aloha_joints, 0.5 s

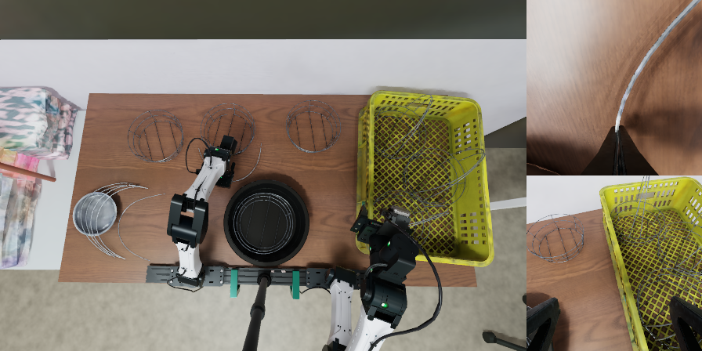R joints -17 42 66 -59 -1 -1, 214 -316 340, 79 -24 -57, -29 -96 0, 90. L joints -15 125 90 -62 0 -93, 367 162 27, -12 5 -99, 97 -19 -12, 1. Camera 149 -1 1102, 22 1 -98, 2 -100 -1
[-0.260, 2.184, 1.574, -1.083, -0.009, -1.627, 0.01, -0.305, 0.741, 1.156, -1.026, -0.024, -0.009, 0.99]

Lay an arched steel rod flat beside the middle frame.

[-0.261, 2.189, 1.559, -1.082, -0.029, -1.631, 0.17, -0.305, 0.741, 1.156, -1.026, -0.024, -0.009, 1.00]
